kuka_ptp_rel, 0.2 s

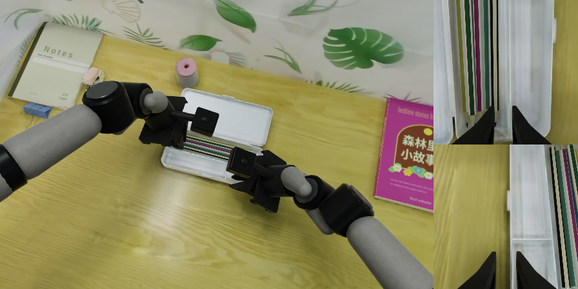R joints -27 46 -51 -100 13 14 -45, 421 -32 41, 3 71 -71, 100 -5 -1, 16. L joints -42 33 -52 -85 -9 26 -70, 479 98 50, -11 -31 -94, -99 8 9, 14. Camera 209 -34 804, 35 7 -94, 20 -98 0

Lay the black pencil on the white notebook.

R: PTP_REL {A1 -0.03, A2 0.00, A3 -0.05, A4 0.03, A5 0.02, A6 -0.03, A7 0.08}
R: GRIP(17.2)
L: PTP_REL {A1 0.15, A2 -0.71, A3 -0.13, A4 0.72, A5 -0.88, A6 -0.45, A7 0.03}
L: GRIP(14.8)
